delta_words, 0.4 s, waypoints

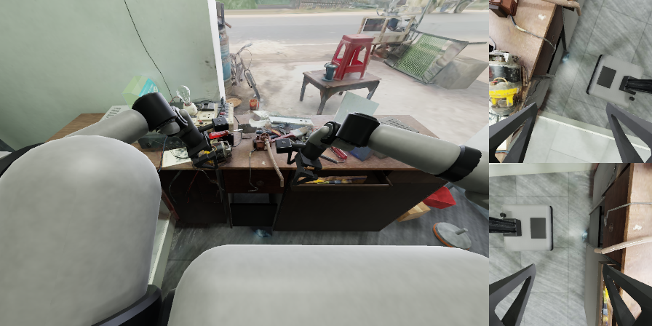R 160 433 373, -35 94 0, 0 0 100, 89. L -110 394 404, 39 91 13, 34 -1 -94, 89. Base. Camera 606, 0 72 69, 100 0 0

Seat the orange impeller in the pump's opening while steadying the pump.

R right 0 close 1 L right 0 tipaway 0 close 1 B518491498
